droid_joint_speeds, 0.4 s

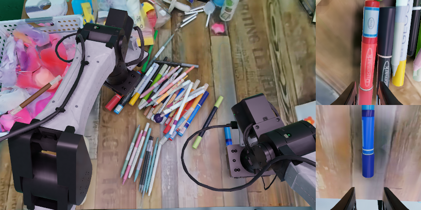R joints 10 75 48 -63 0 16, 191 -194 85, -2 0 -100, -9 -100 0, 29. L joints -20 137 119 -69 0 22, 443 67 45, 3 -1 -100, -67 -74 -1, 25. Camera 157 8 723, 31 -5 -95, -15 -99 0

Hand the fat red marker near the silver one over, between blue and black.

[0.00, 0.00, 0.00, 0.00, 0.00, 0.00, 0.70, 0.02, -0.08, -0.18, 0.09, 0.00, 0.06, 0.75]
